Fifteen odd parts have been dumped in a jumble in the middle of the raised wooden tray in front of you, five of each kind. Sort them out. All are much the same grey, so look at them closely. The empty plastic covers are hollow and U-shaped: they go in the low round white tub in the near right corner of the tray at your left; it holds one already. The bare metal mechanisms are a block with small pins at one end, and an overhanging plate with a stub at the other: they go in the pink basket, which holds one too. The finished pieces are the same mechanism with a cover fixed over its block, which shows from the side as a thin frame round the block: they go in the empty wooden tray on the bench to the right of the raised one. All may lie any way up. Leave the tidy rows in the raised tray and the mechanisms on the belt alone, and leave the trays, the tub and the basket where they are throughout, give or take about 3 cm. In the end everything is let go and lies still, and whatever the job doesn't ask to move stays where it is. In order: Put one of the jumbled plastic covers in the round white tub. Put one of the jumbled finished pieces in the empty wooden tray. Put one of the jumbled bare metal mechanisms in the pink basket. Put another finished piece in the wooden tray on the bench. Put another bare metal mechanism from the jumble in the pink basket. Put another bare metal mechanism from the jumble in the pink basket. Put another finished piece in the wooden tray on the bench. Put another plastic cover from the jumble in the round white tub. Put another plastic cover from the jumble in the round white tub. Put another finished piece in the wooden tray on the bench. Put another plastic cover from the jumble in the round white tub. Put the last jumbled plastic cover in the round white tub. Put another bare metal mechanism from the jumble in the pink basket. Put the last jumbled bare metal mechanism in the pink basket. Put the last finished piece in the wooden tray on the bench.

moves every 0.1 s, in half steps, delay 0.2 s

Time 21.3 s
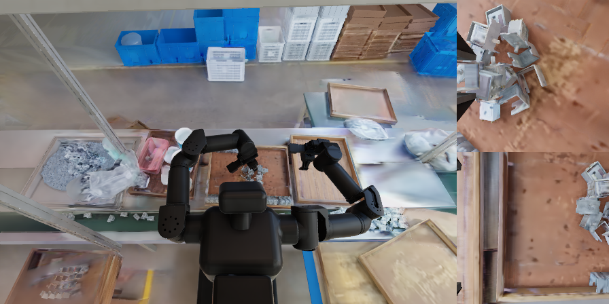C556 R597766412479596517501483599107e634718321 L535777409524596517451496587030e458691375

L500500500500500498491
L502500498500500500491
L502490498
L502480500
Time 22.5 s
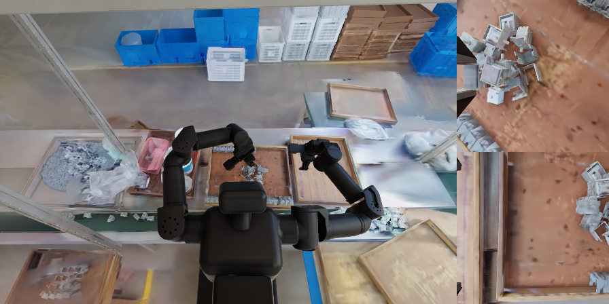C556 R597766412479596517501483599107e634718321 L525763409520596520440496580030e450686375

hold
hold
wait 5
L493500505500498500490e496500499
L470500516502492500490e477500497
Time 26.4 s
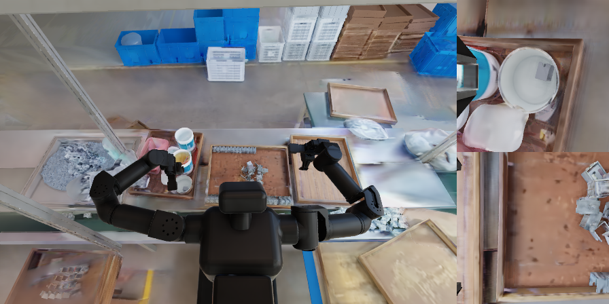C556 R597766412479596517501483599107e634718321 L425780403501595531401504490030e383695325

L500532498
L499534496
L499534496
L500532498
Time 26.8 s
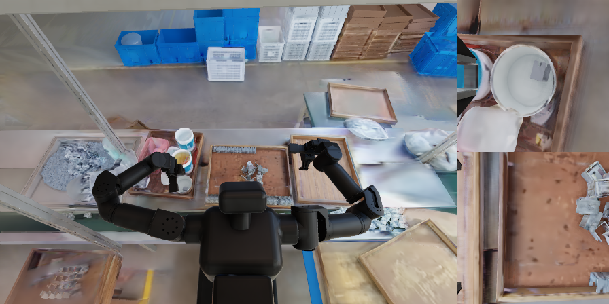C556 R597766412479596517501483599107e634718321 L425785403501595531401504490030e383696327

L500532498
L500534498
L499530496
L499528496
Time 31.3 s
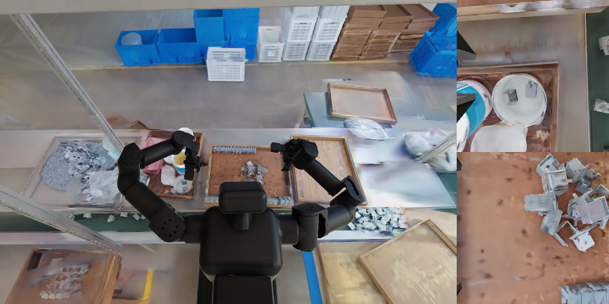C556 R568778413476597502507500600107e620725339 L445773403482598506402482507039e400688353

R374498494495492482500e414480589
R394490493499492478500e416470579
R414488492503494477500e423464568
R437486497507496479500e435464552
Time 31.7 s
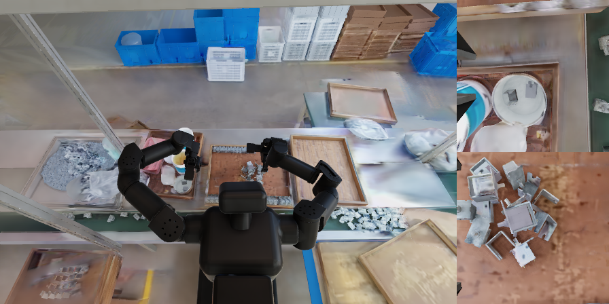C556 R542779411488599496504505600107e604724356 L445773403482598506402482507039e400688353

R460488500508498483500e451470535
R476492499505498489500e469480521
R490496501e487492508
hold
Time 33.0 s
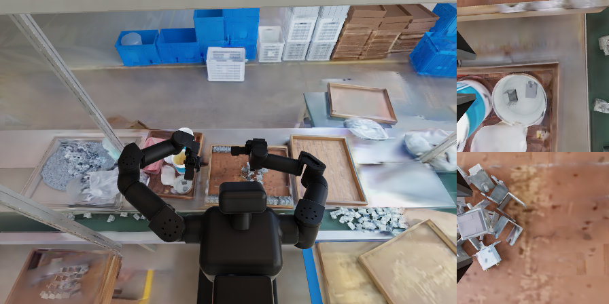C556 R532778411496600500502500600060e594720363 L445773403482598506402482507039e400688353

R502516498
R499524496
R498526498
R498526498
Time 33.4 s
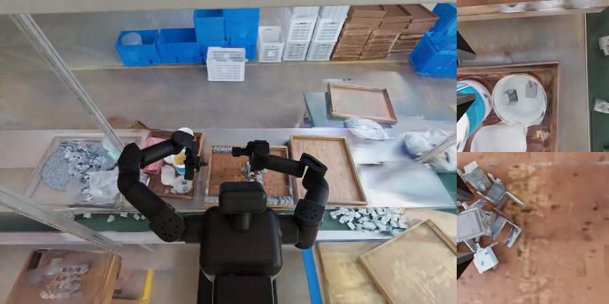C556 R532782411494600500502500600058e595722362 L445773403482598506402482507039e400688353

R498516498500500502477
R498508498500500502477
R498502498500500500484
R500502498500500500491
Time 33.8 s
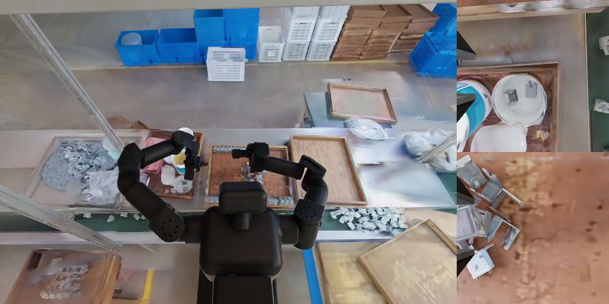C556 R532785411493600500502500600044e595724361 L445773403482598506402482507039e400688353

R500492498498500500491
R500480498498500500491
R500472502
R502472502
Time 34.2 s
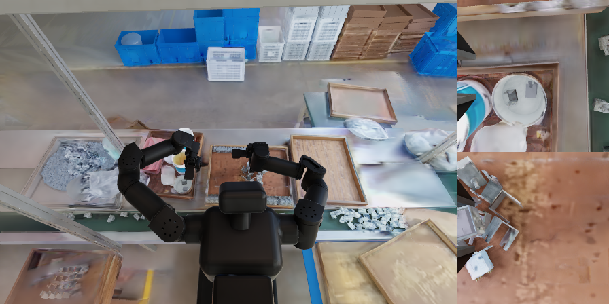C556 R531783410493600499502501600044e595723361 L445773403482598506402482507039e400688353

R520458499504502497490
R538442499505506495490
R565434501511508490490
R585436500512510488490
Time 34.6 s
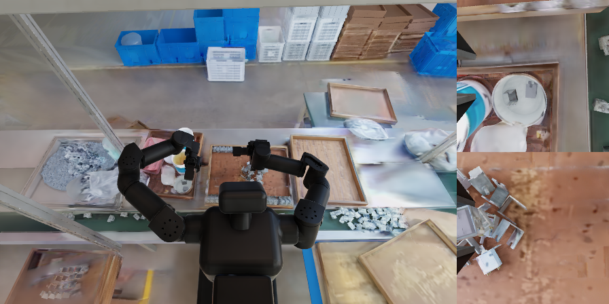C556 R535775410495600501504500600044e599718362 L445773403482598506402482507039e400688353

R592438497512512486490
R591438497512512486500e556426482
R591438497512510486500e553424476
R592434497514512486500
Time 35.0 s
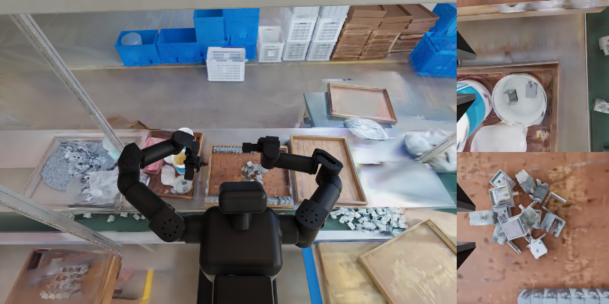C556 R553763409504600509512491599034e609707359 L445773403482598506402482507039e400688353

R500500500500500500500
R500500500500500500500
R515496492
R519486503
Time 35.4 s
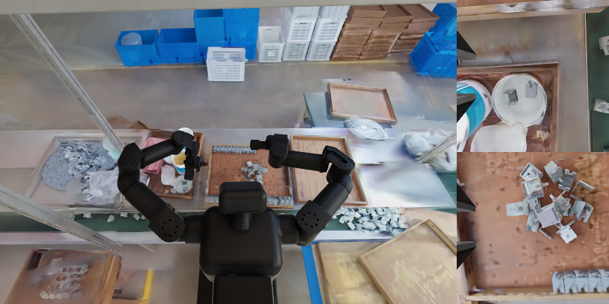C556 R560758408509599512514487598034e614699357 L445773403482598506402482507039e400688353

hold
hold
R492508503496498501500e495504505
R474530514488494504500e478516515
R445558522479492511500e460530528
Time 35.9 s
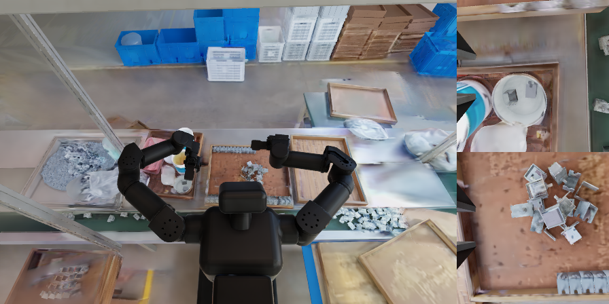C556 R562757409510599512515486598034e613700357 L445773403482598506402482507039e400688353

R421574524474490518500e446540532
R408574517473490524500e441546529
R412562509477494525500e449542522
R438540505486498518500e466528513
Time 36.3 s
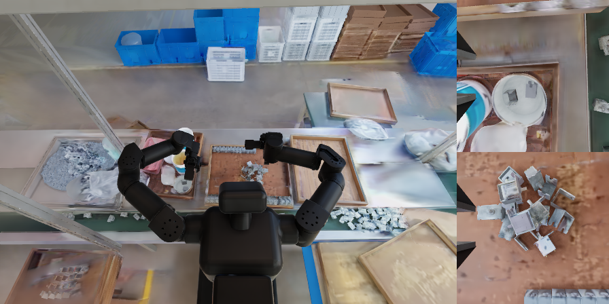C556 R547770413497600496507505600034e606705362 L445773403482598506402482507039e400688353

R474516502495498507500e485512506
R494504501
hold
hold
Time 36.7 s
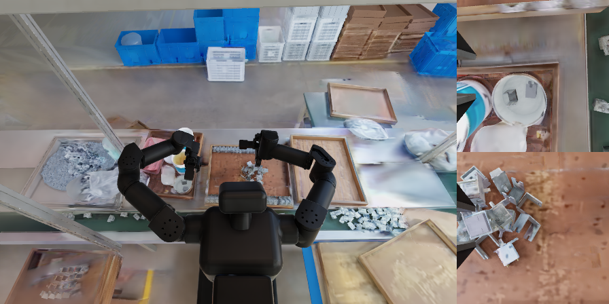C556 R540775413490599490505511599034e600709364 L445773403482598506402482507039e400688353

hold
R496510499496500501524
R495516497492500501524
R495520495490500501517
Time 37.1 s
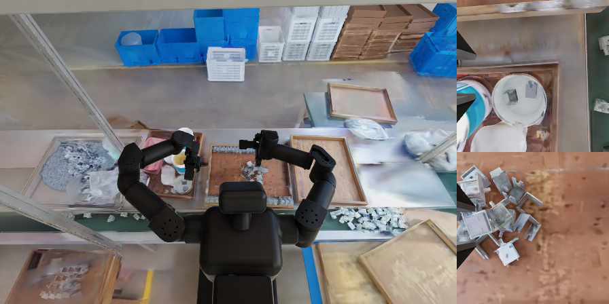C556 R539776413490599489505512599041e600710364 L445773403482598506402482507039e400688353

R497522492488500502505
R497524492492500501500
R497524494
R497522494
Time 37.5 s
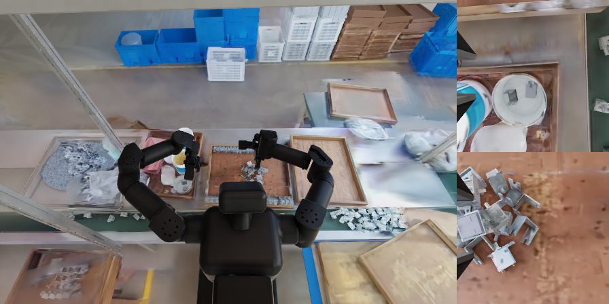C556 R539780413489598483505518598058e598712364 L445773403482598506402482507039e400688353

R497522494
R497522494
R495522495
R498514498500500500477
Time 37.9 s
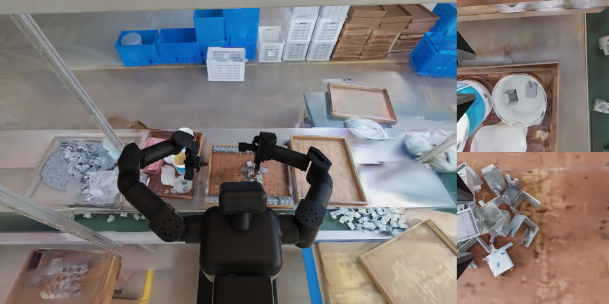C556 R538784412489598482505518598058e598714364 L445773403482598506402482507039e400688353

R500508500500500500477
R500502500500500500484
R500502500500500500490
R494494503500500500490
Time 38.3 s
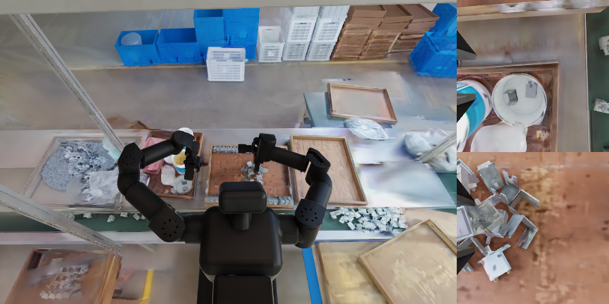C556 R538786411489598482505519598046e597715364 L445773403482598506402482507039e400688353

R488484504500500500490
R487476506
R487476506
R493478505
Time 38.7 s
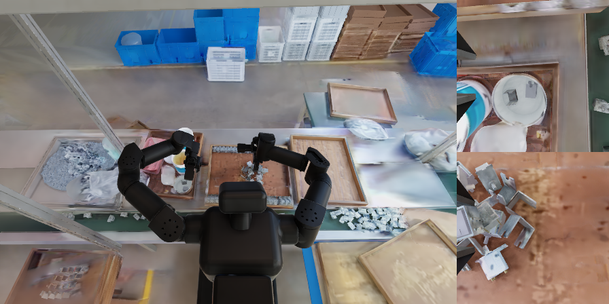C556 R536783412489598482505519598046e596714365 L445773403482598506402482507039e400688353

R498478502
R500474500
R500470500
R502466502
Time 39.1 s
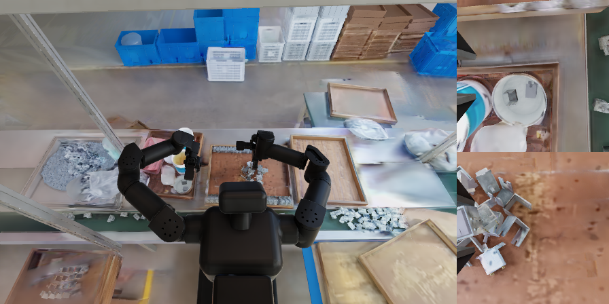C556 R535779412489598482505519598046e596711366 L445773403482598506402482507039e400688353

R502464500
R502478500
R500492500
hold
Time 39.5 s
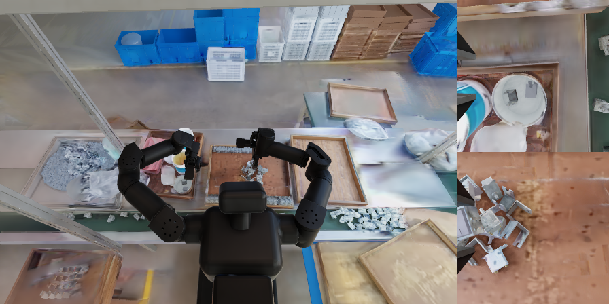C556 R535773412489598482504518598046e597708366 L445773403482598506402482507039e400688353

hold
R542470500505516495490
R585442498511532490490
R599428502515536490490
R595428502515534490490
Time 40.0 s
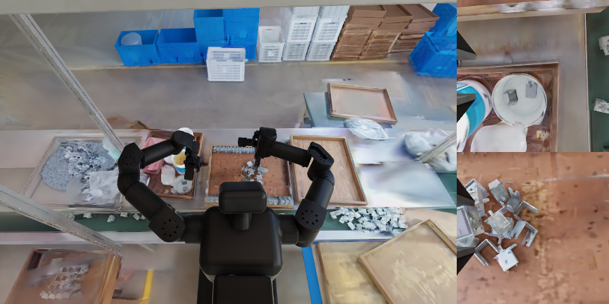C556 R544768412491599486517515597046e601705364 L445773403482598506402482507039e400688353

R555456502509518493490
R517484504504504497490
hold
hold
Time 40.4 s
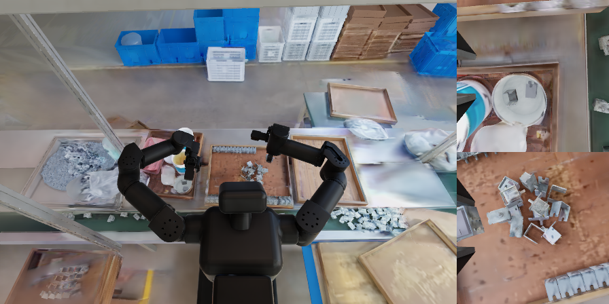C556 R556759412494600494532508595046e609700361 L445773403482598506402482507039e400688353

hold
R517508506502502500490e509504493
R564534521508506497490e533514475
R628566534513510492490e559526449
R686590532516516488490e576530424
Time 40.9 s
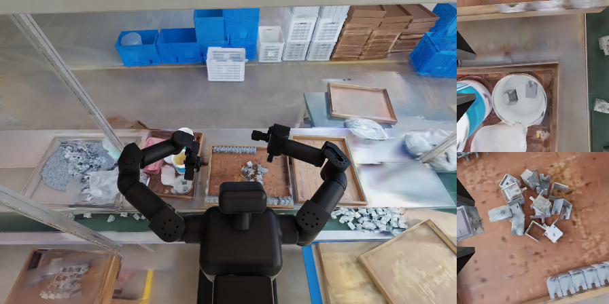C556 R561762415495600498532504595046e613701357 L445773403482598506402482507039e400688353

R729602518518520483490e583528405
R749598492518520481490e582518393
R752582470519518479490e571506389
R727560451517516479490e558494397
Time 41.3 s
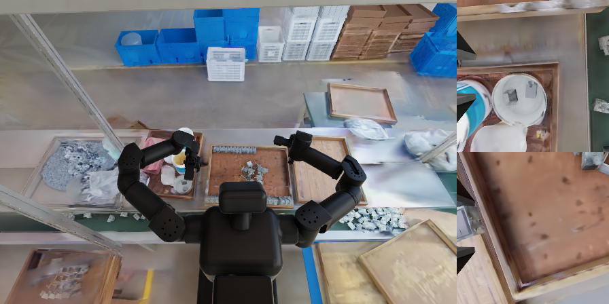C556 R605780420507599513542485590046e626705341 L445773403482598506402482507039e400688353

R680538448512512482490e539488420
R610520462506508487490e521490450
R544508482501504494490e507496481
R505504495
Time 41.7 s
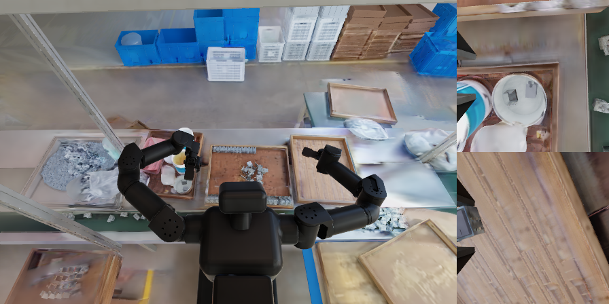C556 R642789412522595522546470584046e636704325 L445773403482598506402482507039e400688353

hold
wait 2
R502514498
R502524500
R498532498
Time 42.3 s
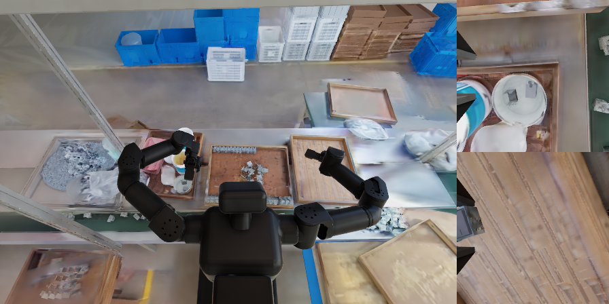C556 R643790412522595522546470584046e636705324 L445773403482598506402482507039e400688353

R498532498
R499532496
R500528498
R498528498
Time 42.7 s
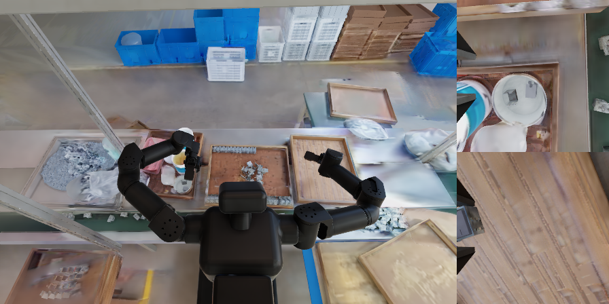C556 R643796412522595522546470584046e635706325 L445773403482598506402482507039e400688353

R498530498
R497532496
R497532496
R498532498
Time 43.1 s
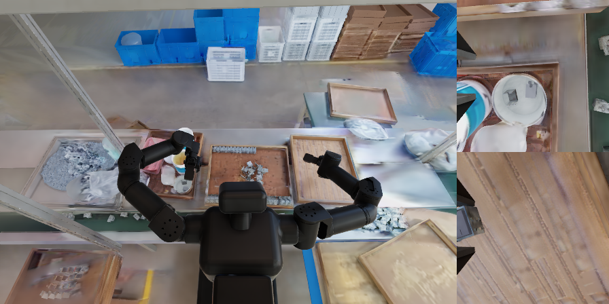C556 R643801412522595522546470584046e634709327 L445773403482598506402482507039e400688353

R500528498
R500528498
R498530498
R497532496
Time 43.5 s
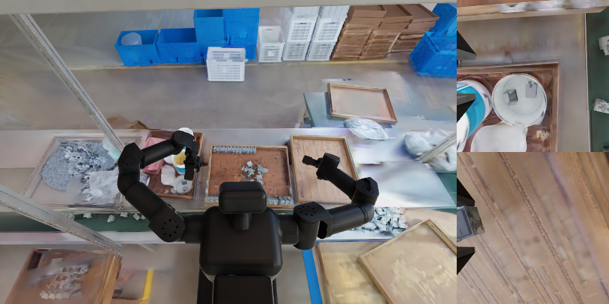C556 R643807412522595522546470584046e633711328 L445773403482598506402482507039e400688353

R497528496
R498524498
R498524500
R498516498500500502514
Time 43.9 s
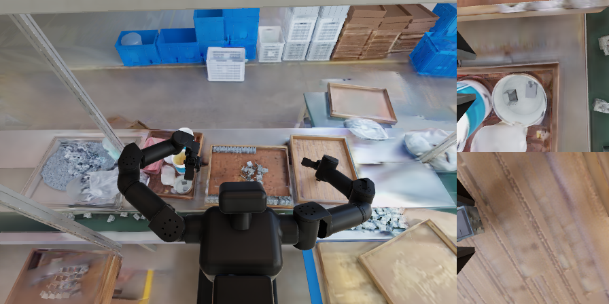C556 R643812411522595522546470584046e632713329 L445773403482598506402482507039e400688353

R497508496500500502510
R500502498500500500507
hold
R497470496
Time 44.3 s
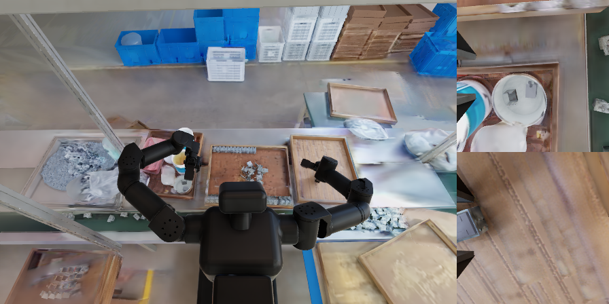C556 R643814411522595522546471584055e632714329 L445773403482598506402482507039e400688353

R493442491
R494434499
R497442505
R466432505494492513483
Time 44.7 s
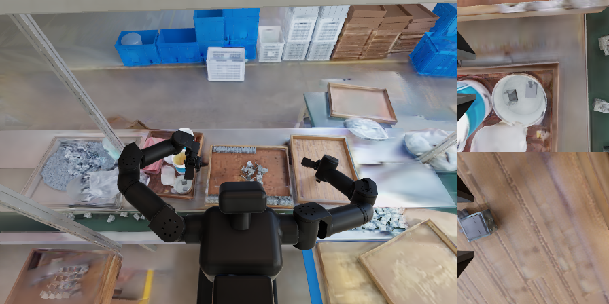C556 R642806409522595521546471584055e634710327 L445773403482598506402482507039e400688353

R436418503485486524483
R424408509486484528489
R426408507486484528500
R426408507486484528500
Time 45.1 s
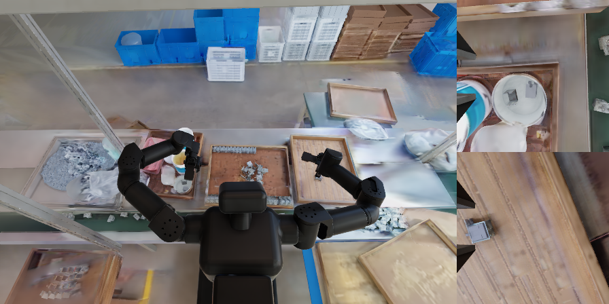C556 R631791409506599512542487590039e636705326 L445773403482598506402482507039e400688353

R424410507484484529500
R422410507484482529500
R422410507484484529500
R457446508492492515500
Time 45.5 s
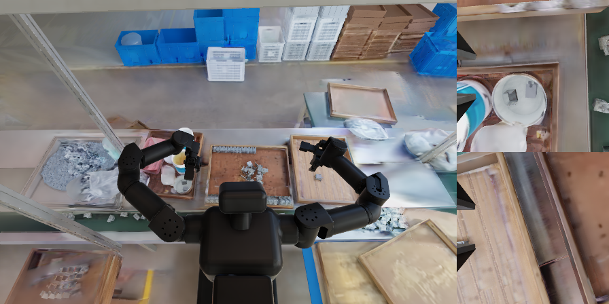C556 R615774408484599497531508595039e635701327 L445773403482598506402482507039e400688353

R487482510
hold
hold
hold
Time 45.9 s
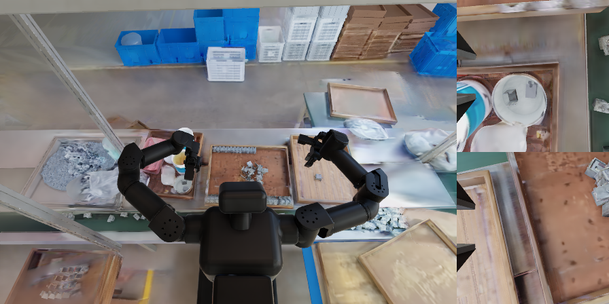C556 R609767409477597493527513595039e634700330 L445773403482598506402482507039e401688353

L505500505e503502504
L519502518504498501500e512504512
L539506533510494501500e523510523
L561510544514492502500e535518531
L582512549516488500500e548526542
L606514549516486498500e559534546
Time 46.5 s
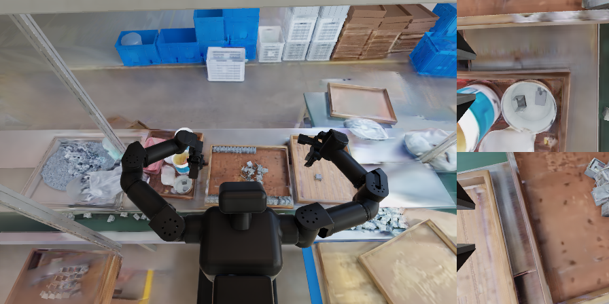C556 R609767409477597493527513595039e634700330 L452774409480597512402480501039e406690357

L622514545516482496500e569542547
L638514535513480490500e575548544
L646514519510478486500e580554537
L650514507508474483500e583558530
